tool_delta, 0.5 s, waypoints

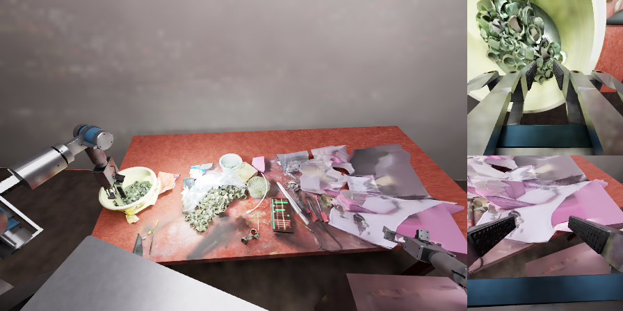R 598 751 395, 25 68 69, 94 -1 -33, 92. L -474 785 565, 0 100 1, 5 1 -100, 32. Base. Head 21 43. Camera 855, 0 68 73, 100 0 0

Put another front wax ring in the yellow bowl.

R500500500 L512503435500500499501 B500500500
